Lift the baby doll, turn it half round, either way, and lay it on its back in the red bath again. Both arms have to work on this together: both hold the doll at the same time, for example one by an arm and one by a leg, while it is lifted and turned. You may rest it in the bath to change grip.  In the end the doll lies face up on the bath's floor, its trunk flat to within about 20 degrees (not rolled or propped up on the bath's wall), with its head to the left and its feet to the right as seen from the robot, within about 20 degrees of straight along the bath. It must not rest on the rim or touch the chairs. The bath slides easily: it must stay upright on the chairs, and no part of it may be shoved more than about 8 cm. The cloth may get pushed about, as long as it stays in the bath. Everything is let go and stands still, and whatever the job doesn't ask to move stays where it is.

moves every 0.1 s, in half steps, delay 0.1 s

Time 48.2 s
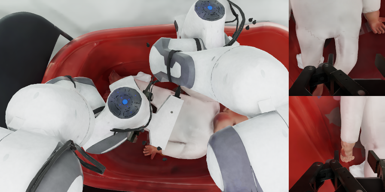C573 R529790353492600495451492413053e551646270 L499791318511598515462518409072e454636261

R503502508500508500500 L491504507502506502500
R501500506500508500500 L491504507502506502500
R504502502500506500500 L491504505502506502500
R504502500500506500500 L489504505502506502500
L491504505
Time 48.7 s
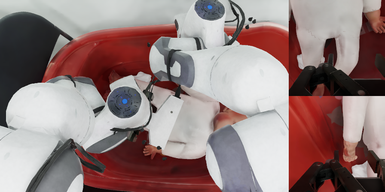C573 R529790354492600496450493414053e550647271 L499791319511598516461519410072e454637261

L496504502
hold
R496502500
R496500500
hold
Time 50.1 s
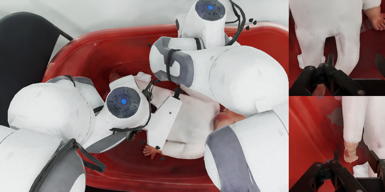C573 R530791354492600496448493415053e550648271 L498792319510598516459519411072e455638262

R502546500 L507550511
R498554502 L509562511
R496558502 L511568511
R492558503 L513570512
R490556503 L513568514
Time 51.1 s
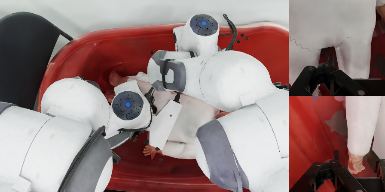C573 R530807353494600496448493415053e548658276 L500810323510598516458519411072e462653270

R492520503 L505524507
R492514499 L506518505
R492510497 L504514502
R492506499 L504508502
R492504499 L504506500
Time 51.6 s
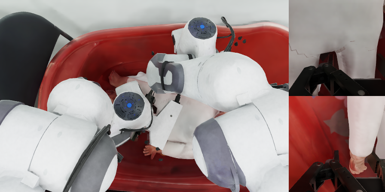C573 R529811353494600496448494415053e547661277 L500814324510598516458519411072e464656272

R494502501 L504502500
R494502501
R494502501
R494502499
R496502500
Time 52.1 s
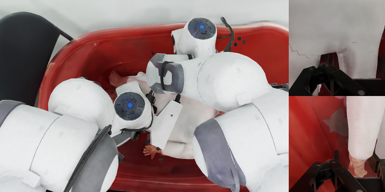C573 R529811353493600496448493415053e547661278 L501814324510598516459519411072e464657272

hold
hold
hold
hold
hold
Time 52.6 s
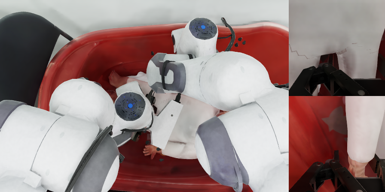C573 R528811353492600496447493415053e548661278 L501815324510598516459519411072e464657272

R500502498498498500460 L500502500500500500460
R500502496498498500460 L500502500500500500460
R500502496498498500460 L500502500500500500460
R504500496500498498466 L497506494498500502460
R506498497500498498473 L497506492498500502460
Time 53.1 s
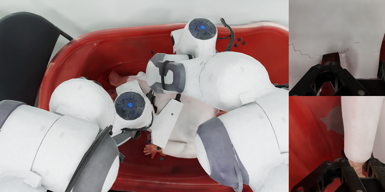C573 R527811353492600496448492415027e548661278 L501814325511598517460520411055e464657272

R506498497500498498474 L497506492498500502460
R506498497500498498474 L497508492498500502460
R506498497500498498475 L497508492
R506482497 L497496492
R506466497 L497484492
R505440494 L497464492
R505416493 L497444490
R505382489 L496414485
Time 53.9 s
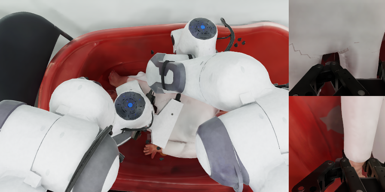C573 R527810353491600496448492415026e549660277 L501814325510598517460519410054e464656271

R504358482 L496386481
R505336472 L497358475
R504324464 L497338471
R504362462 L495366473
R505358460 L493362471500506500490
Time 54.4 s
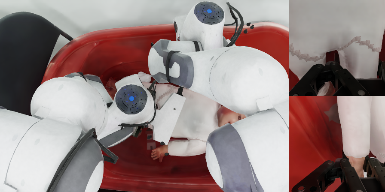C573 R527790354490599497449492415026e551647271 L501800324510598516462518409054e458645266

R503354458497502494490 L493360471502508500490
R504342462497502494490 L495350475502508500490e443396403
R502330466497504494490 L492338479502508500490
R500334468499504494490 L490340483502508502490
R498344468498504496490 L488346483504508502490
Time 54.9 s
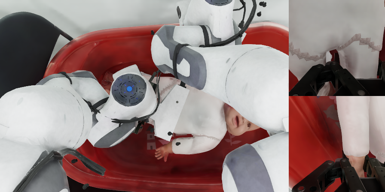C573 R528767352490599496450492414025e554634260 L502779321511598515463518409054e450631256

R497388470498504496490 L488390484504508504490
R497428471499504494490 L489430487504508504490
R501462474497504494490 L491462489504508502490
R503478476497504492490 L495478491502508502490
R502480480497504494490 L494482495502508500490
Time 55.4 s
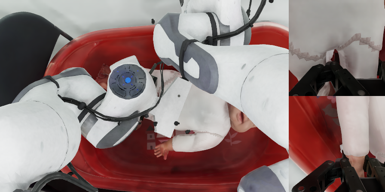C573 R527753350489599497450492414025e556627253 L501765320510598515462518409054e446622244

R502476484499504494490 L494480497504506500490
R501474488499502494490 L494480499504504500490
R499476490 L496480500
R501482490 L496484500
R501490492 L498492500
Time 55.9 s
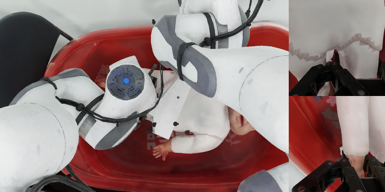C573 R527751349492600496448493415025e556626252 L501763320510598516460519410054e445621243

R501498494
R500504496
R500506498 L502502502
R500506500 L502502504
R500504500 L501502506
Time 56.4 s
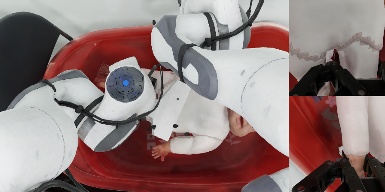C573 R527750348493600496448493415025e556625250 L500762319510598516459519411054e445620242

R500504500 L501502506
R500504500 L501502506
R500504500 L501502506
R500504500 L501502506
R500504500 L501502506
R500504500 L501502506
R500504500 L501502506
R500504500 L501502506
R500504500 L501500506
R500504502 L501500506
R510484501500512500490 L502480516500510500490
R520464502500522500490 L503460529500520500490
R532432500502536500490 L503428541500536500490
R541404497502546502490 L506402549500544500490
R546392487502552502490 L508388551502550500490
R545390477502554502490 L511384546504552502490
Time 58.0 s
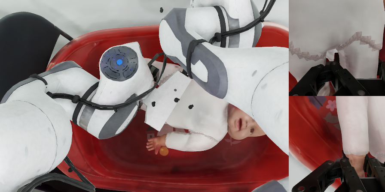C573 R533742349492600497434493425026e558623247 L501755325514598512445518419054e443620241

R544406465500554502490 L516398538504554502490
R543424459500554502490 L520416535504554502490
R539446454500554500490 L525440531502554500490
R538462454500554500490 L527458531502554500490
R538476452502554500490 L533476530500554498490
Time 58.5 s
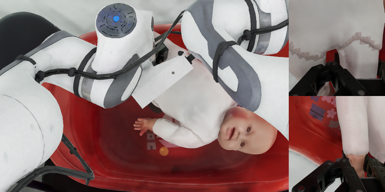C573 R541727346492600500412493453026e564617236 L502739334516598509420519443054e441619239

R538488454502554500490 L539488531498554498490
R536492454504554500490 L545496531498554498490
R533494456506554501490 L546498536498554500490
R531494455506554501490 L550498534498556500490
R527492455508554501490 L553496532498556500490
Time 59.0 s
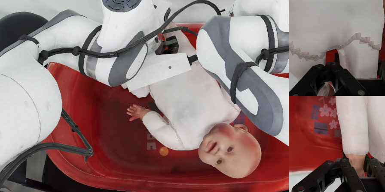C573 R548726337493600501401493486026e568613227 L508738339519598503405519474054e439623246

R524492452508554501490 L555494530500556500490
R522490452508554501490 L557492527500556500490e510542553
R518490452506554501490 L560492525500554500490e516542550
R515490453506554501490 L562492523500554502490
R509490457508554501490 L560492523502554502490
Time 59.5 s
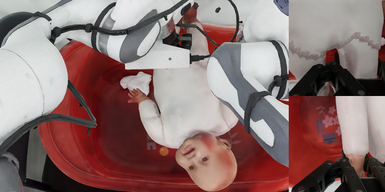C573 R553726328495600504402494521026e571611218 L516738344520598495402520509054e439630256

R505490458508554501490 L560494521502554502490
R499490460508554501490 L560494519502554502490
R496490461508554501490 L563494515502554502490
R492488463508552499490 L563492513502556502490
R490488465508552499490 L565492512502556502490
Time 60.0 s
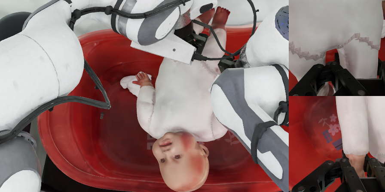C573 R554726320497600505416495554026e573611209 L524738348517598489411520541054e443638264

R486488468508552499490 L566490508502556502490
R483488472508552499490 L564490505502556502490
R481492474508552499490 L564494501502554502490
R478496477508552501490 L563498499502554502490
R476506481508552501490 L563506497502554502490
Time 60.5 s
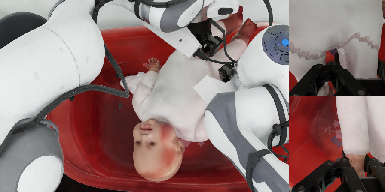C573 R552727312501600506440496580026e573611203 L534739349512598484431520570054e449647270

R474512483510552501490 L561514495502556502490
R469528486510552499490 L559528491502556500490
R467538490510552499490 L556540488502554500490
R464554494508552501490 L552556484502554500490
R462570500508550501490 L548568483502554500490
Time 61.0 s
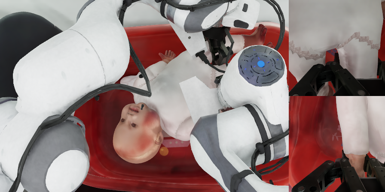C573 R547732306505600506472496596026e571611201 L543745347506598481460520589054e458656274

R469556508508534503490 L535550490502540500490
R466562514508534503490 L529554489500540500490
R462566516508538503490 L528558487502542500490
R466550518508530503490 L521542492502536500490e528530499
R464558518508532503490 L520552486504538502490
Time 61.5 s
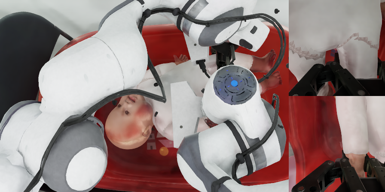C573 R542745303507600505499495600026e567611208 L549758343501598479485521597054e463665276

R461564520508536503490 L520560484504542502490
R469550523508528503490 L517544488504534500490
R471560525508524503490 L513556489504530502490
R473566527507522505490 L511566491506526501490
R476580530507516505490 L506578497506520503490
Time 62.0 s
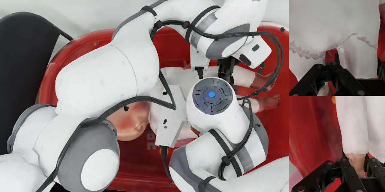C573 R538756301510599504517494598026e564612219 L552769340498598478504522598054e467671276

R480592530505510507490 L502590500506516503490
R484570532505506507490 L498566502506512503490
R486568535505504507490 L497564506506510503490
R490568535505502507490 L499564510506508503490
R492572535505502507490 L499566508506508503490
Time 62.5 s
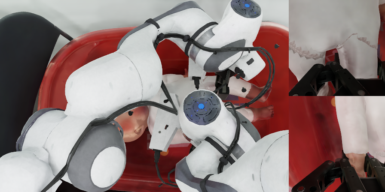C573 R537771300511599504522494597026e563616234 L553783338497598478508522597054e469678277

R490578531505502507490 L500572504506508505490
R491586525506502505490 L498574498506508505490
R490592521506502505490 L499570494506510505490
R490590519504502504490e431562577 L497562492506510505490
R490588517504502504490e420564567 L497554490504508504490
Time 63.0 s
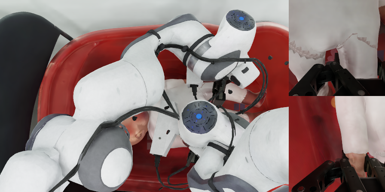C573 R537785300510599505522493597026e559623248 L553797338497598479508521597054e471687277

R492580519 L499544492504506504490
R492574517 L499536490504508504490
R492560517 L501524490504508504490
R492554517 L503518488504508502490
R492548517e447544526 L505514489504508502490
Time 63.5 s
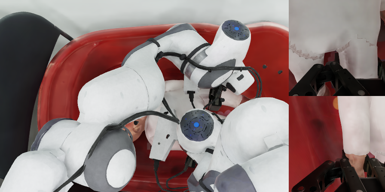C573 R537796299510599505524493597026e549631255 L552806337497598479508521597054e472692277

R492544519e447542522 L507510491504508502490e513496493
R492540519 L507508491504508502490e513496493
R494538517504496502490 L509506489504508502490
R494536517504494502490 L509506489504508502490
R494536519504494504490 L509506491502506500490
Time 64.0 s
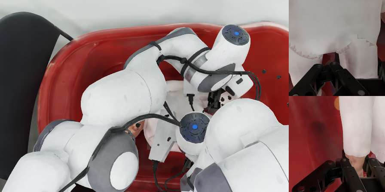C573 R537801298510599504526494596025e544635258 L551810336496598480508520598054e473693276

R494536519504494502490 L509508491502506500490
R494530521506494503490e468534516 L509506493
R492526521506494503490 L509504493
R492520521506494503490 L509502495
R492516521506494503490 L509500495
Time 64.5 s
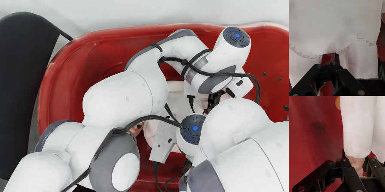C573 R537804298509599504526494596025e542638259 L551811336495598480509520598054e474694276

R492514521506494503490 L509498495
R492514521506494503490 L509498495
R492512521504494502490 L509498495
R490510521504494502490 L509498495
R490508521504494502490 L509498495
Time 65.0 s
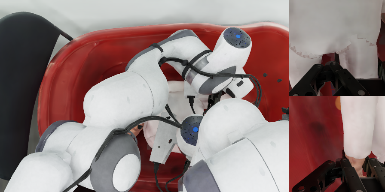C573 R537805298509599504525493597025e541639260 L551811336495598481509520598054e474694276

R490506521504496502490 L509498495
R490504519 L506496497
R490504519 L506496499
R490502519 L504496498
R490502513504496502534 L504496498500500498519
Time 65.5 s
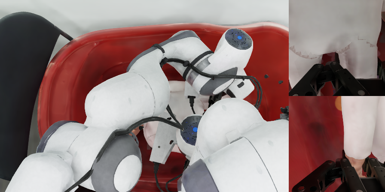C573 R537806298509599505525493597025e540639260 L552811336494598481511519597054e475694276

R489502509504496502534 L504496498500500498519
R489502509504496502534 L502494498500498498519
R491502505502498502524 L498494496498498500511
R500494502502500500512 L486488498
R502486502 L482482502
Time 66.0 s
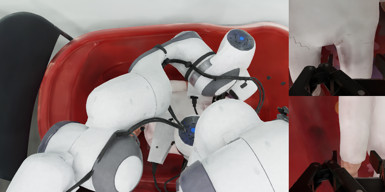C573 R535806299508599506523493597059e539639260 L555810336497598482513518598072e475693275

R500466500 L481462504
R500450500 L481444504496498504500
R502420498 L481418508496498504500
R503396494 L479398510496498504500
R508370487e562394396 L471378511495498506500
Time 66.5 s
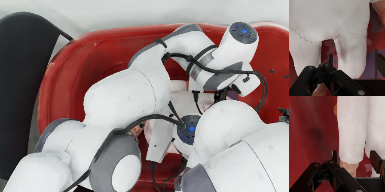C573 R534802300508599507523492597059e541637257 L555802338497599484512517598072e474689276

R511356477e576386378 L463368510493498505500
R517350472498494502500 L445366506493494505500
R526348469498490502500 L431368504494488503500
R542354469498488502500 L411378500494484503500
R554362470498486502500 L396386496494482503500e421376491
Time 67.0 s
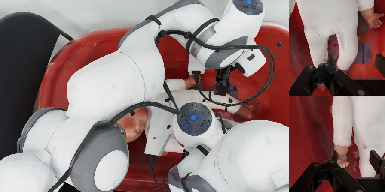C573 R533780301509599508520491598059e551622241 L551777343497599483510517598072e469674276

R569370474498486502500 L381398488493480505500e415374482
R579378477498484502500 L371404485495480506500
R589388480500484502500 L363414484497480508500
R595398481500484504500 L359420482497478506500
R595414483500484502500 L371434481498480504500
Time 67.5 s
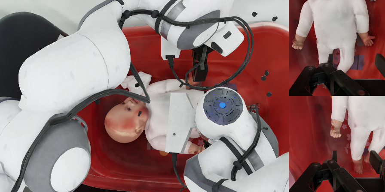C573 R544759301508599507510492599059e568612221 L532757345499598481500519598072e455655274

R591428482500486502500 L386446479500482502500
R580442485502488500500 L404458481500484502500
R560458485502490500500 L434472482500488500500
R552468486502492498500 L447476484500490500500
R548472485500492498500 L457480487500492500500
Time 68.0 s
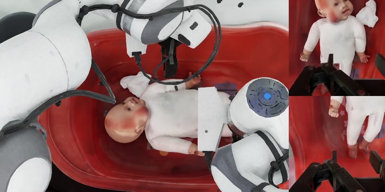C573 R557749301506600507503493600059e579611208 L513748344499598481491519598072e444642267

R548476487500492498500 L459480489498492500500
R546476487500494498500 L460480493498492498500
R542476489502494498500 L464480496500494498500
R536478488 L472484497
R534480488 L478486495
